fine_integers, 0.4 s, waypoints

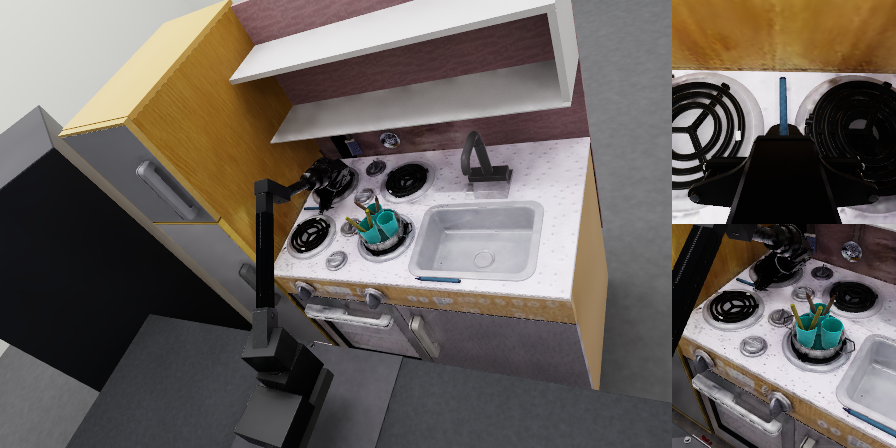R 451 196 17, 1 66 -75, 100 1 2, 7. Camera -199 -510 749, 52 57 -64, 36 -82 -44
45127,19620,1732,-17900,-18177,-6973,691

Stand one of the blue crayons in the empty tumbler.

45008,18763,4102,-17802,-18187,-7083,0
